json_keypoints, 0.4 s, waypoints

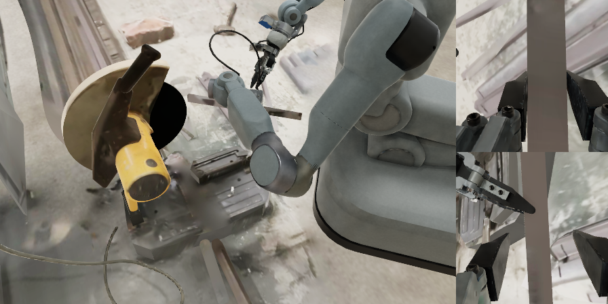R 328 -182 222, 26 74 -62, 48 -66 -58, 52. L 346 -104 179, -3 -63 -78, -9 77 -63, 29. Camera 148 873 1096, 17 -63 -76, -97 -26 0
{"right": {"points": [296.3, -270.4, 296.1, 310.4, -158.0, 242.7, 344.7, -205.3, 200.7]}, "left": {"points": [349.5, -28.8, 271.9, 343.6, -85.5, 163.5, 348.0, -123.3, 194.0]}}

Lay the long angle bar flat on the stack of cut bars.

{"right": {"points": [295.8, -270.5, 288.7, 309.2, -156.0, 239.6, 339.2, -202.5, 192.8]}, "left": {"points": [359.8, -35.4, 276.0, 351.9, -102.6, 176.4, 352.7, -118.2, 188.9]}}
